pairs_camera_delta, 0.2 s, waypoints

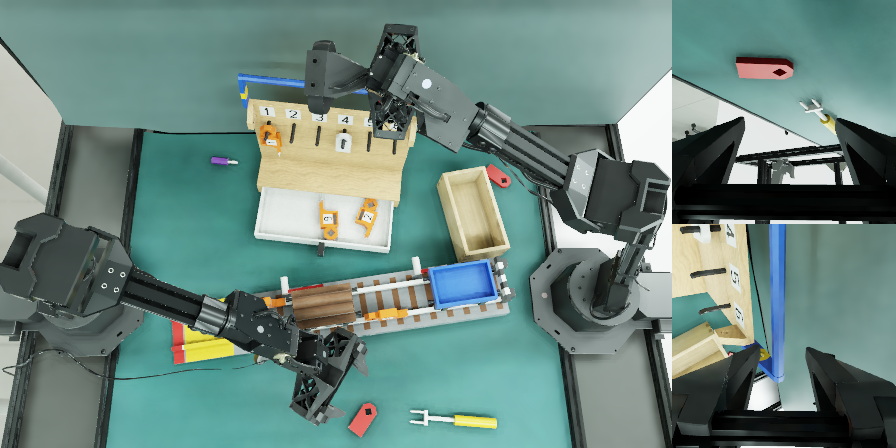R 84 -206 808, 4 -19 98, 10 -98 -20, 34. L 26 285 906, 48 55 68, 52 -81 28, 67. Camera 1035, 1 -33 -94

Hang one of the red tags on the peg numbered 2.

R: position x=+0 y=+1 z=+0 rotation rx=+0.1 ry=-0.3 rz=+0.0 grip=+1 | L: position x=+1 y=+27 z=+14 rotation rx=+2.1 ry=-2.1 rz=+4.5 grip=+2
